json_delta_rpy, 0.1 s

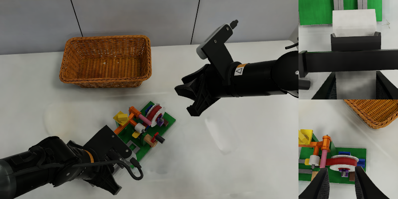R 288 -87 255, 42 62 -66, 78 -62 -8, 24. L 173 116 80, 19 -19 -96, -72 -69 0, 32. Camera -1 15 684, 52 -4 -85, -9 -100 0

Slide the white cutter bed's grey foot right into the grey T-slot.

{"left": {"position": {"x": 1.1, "y": -1.0, "z": 0.0}, "grip": 0.00}}
